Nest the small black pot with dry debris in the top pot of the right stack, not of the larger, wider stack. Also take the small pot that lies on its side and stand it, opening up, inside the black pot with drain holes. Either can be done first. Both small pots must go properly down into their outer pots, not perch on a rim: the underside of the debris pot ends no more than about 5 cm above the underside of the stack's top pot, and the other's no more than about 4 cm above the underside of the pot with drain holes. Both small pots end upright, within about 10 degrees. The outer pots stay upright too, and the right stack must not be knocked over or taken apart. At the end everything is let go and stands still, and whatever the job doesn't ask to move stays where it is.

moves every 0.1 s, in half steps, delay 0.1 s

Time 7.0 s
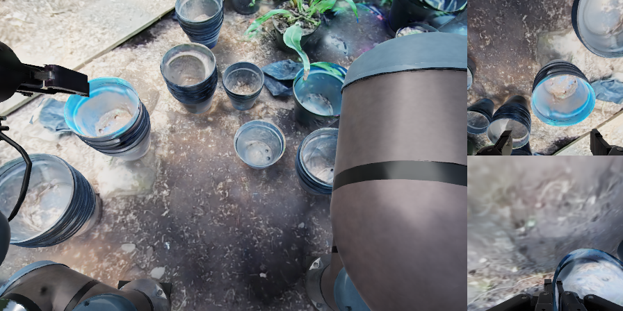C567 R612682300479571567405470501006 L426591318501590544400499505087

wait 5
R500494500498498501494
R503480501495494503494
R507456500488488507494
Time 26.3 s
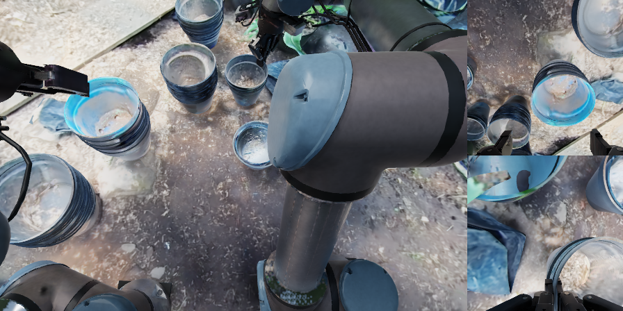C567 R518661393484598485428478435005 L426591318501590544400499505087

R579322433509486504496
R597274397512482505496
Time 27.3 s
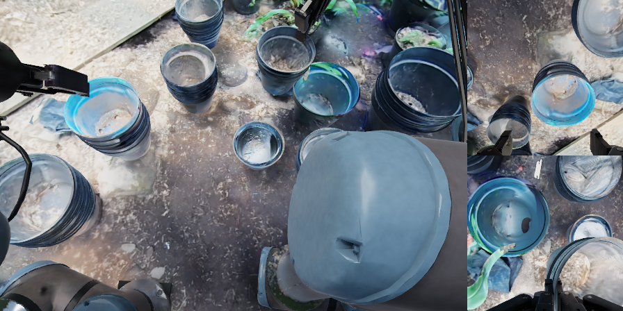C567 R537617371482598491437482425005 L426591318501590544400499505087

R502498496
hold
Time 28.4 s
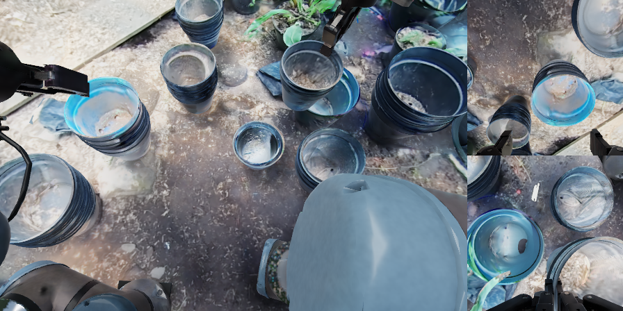C567 R551615355484598488439481423005 L426591318501590544400499505087

R598510292489490497496
R575516317490490499496
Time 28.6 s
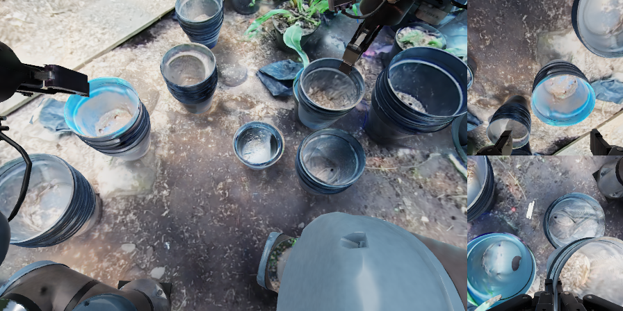C567 R558615342486598486440480422005 L426591318501590544400499505087

R552514360492494498496
R531510407495496499496
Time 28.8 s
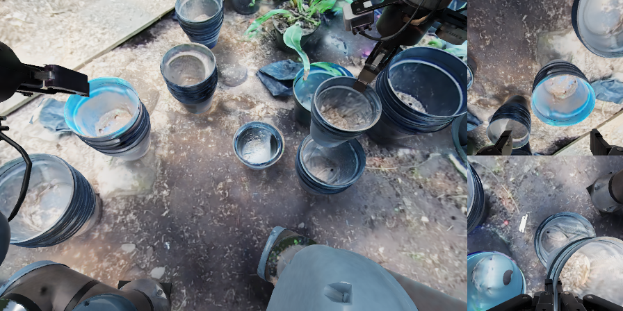C567 R563615331486598484442479422005 L426591318501590544400499505087

R516506449
R508504474
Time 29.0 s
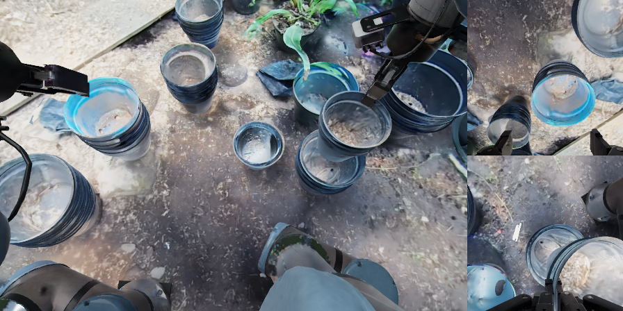C567 R565616324487598482442478421005 L426591318501590544400499505087

R505502488
R501500495
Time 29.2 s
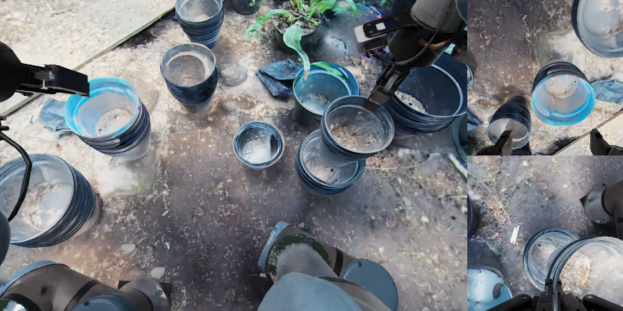C567 R566616323487597482442478421005 L426591318501590544400499505087

hold
hold
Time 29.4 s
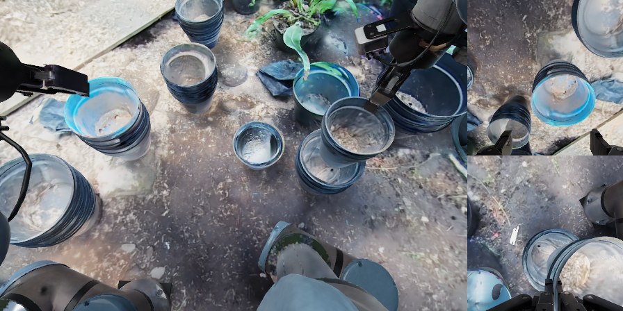C567 R566616322487597482442478421005 L426591318501590544400499505087

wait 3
R499512503
R497524502
R497524502
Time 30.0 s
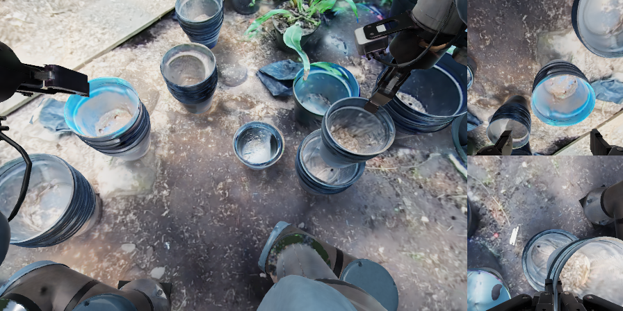C567 R566617322487597482442478421005 L426591318501590544400499505087

R496534500
R495538499
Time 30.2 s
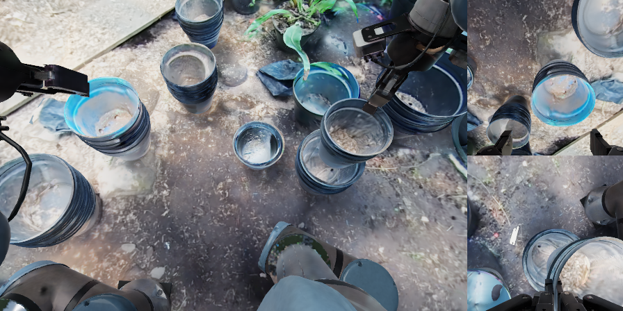C567 R566618322487597482442478421005 L426591318501590544400499505087

R495532499
R495534499
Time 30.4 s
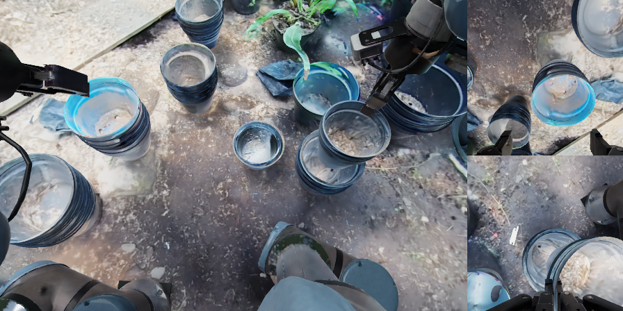C567 R566620322487597482442478421005 L426591318501590544400499505087

R495538499
R496532500
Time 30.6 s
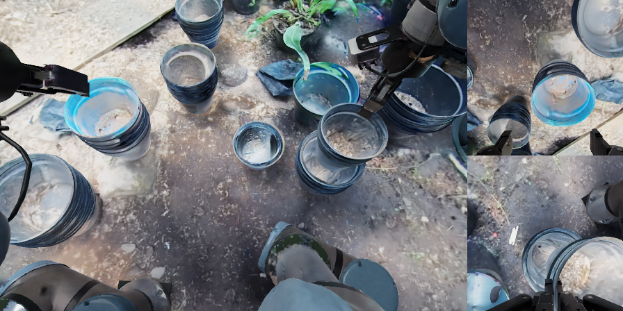C567 R565622322487597482442478421005 L426591318501590544400499505087

R496536500
R496538500
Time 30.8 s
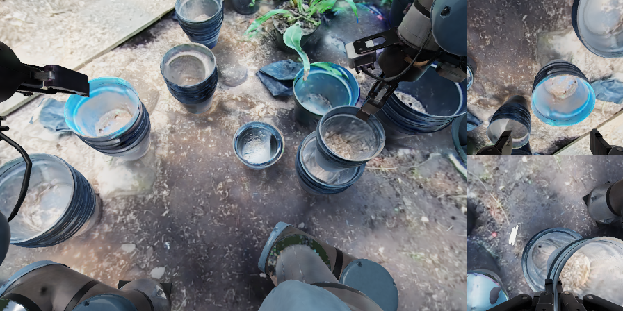C567 R565624322487597482442478421005 L426591318501590544400499505087

R496532500
R496536500
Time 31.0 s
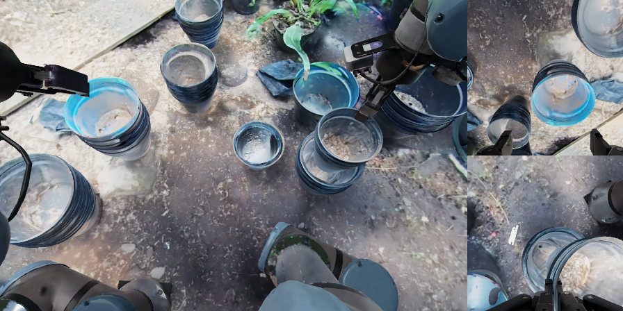C567 R565626322487597482442478421005 L426591318501590544400499505087

R497538499
R497532499
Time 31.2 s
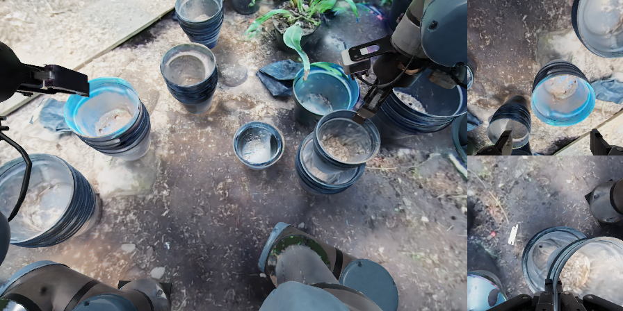C567 R565628322487597482442478421005 L426591318501590544400499505087

R497536499
R497538499
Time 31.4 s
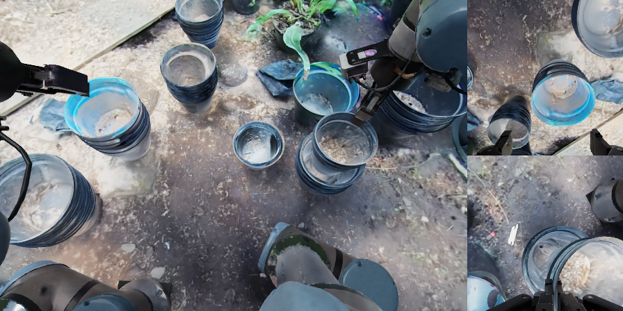C567 R565631322487597482442478421005 L426591318501590544400499505087

R497544499
R500548500
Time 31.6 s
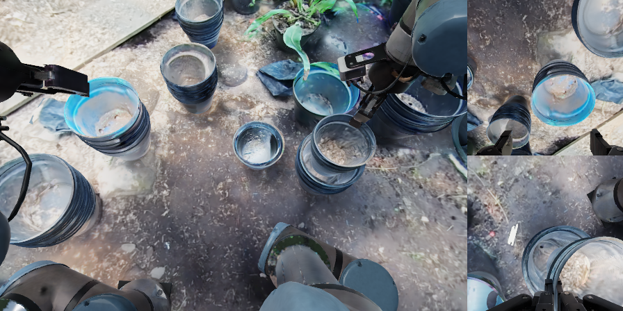C567 R565633322487597482442478421005 L426591318501590544400499505087

R500550500
R500542500
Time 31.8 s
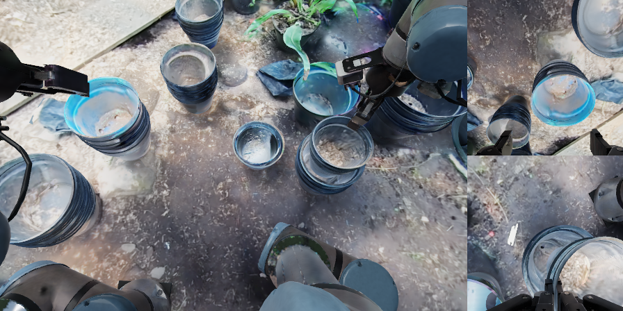C567 R565635322487597482442478421005 L426591318501590544400499505087

R500542500
R500544500
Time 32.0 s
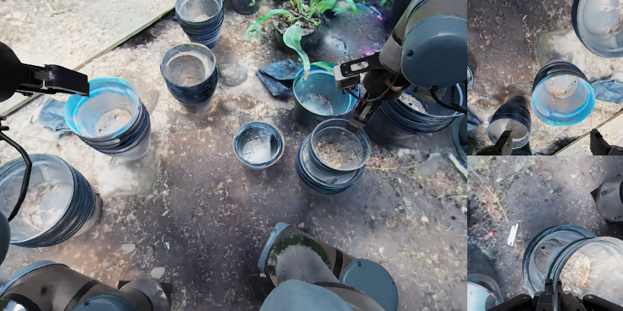C567 R565637322487597482442478421005 L426591318501590544400499505087

R500546500
R500550500
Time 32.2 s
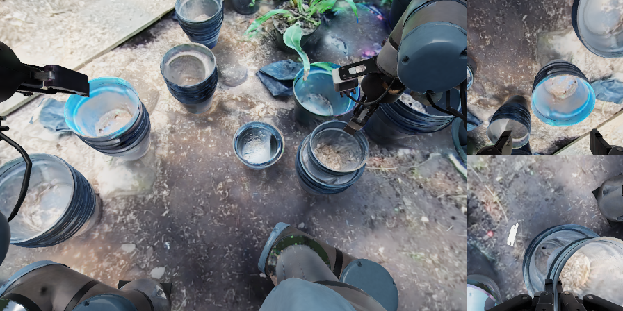C567 R565640322487597482442478421005 L426591318501590544400499505087

R500550500
R499544498
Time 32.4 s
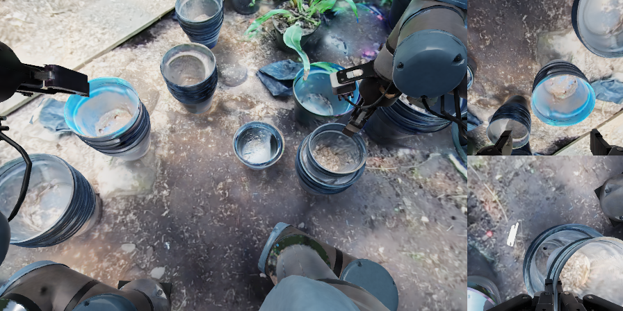C567 R565643322487597482442478421005 L426591318501590544400499505087

R499542498
R499540498
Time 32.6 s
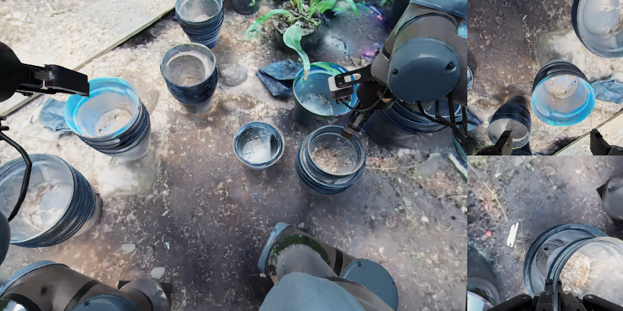C567 R565646322487597482442478421005 L426591318501590544400499505087

R500536500
R500532500
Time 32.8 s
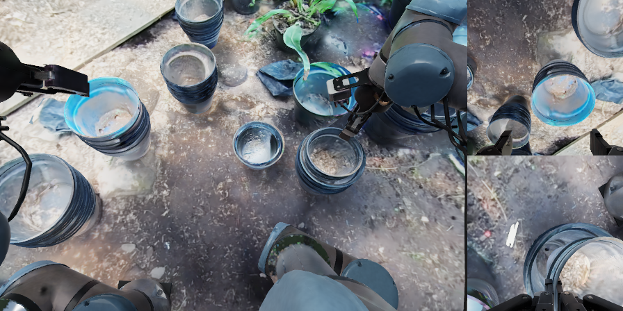C567 R564648322487597482442478421005 L426591318501590544400499505087

R500524500
R500520500
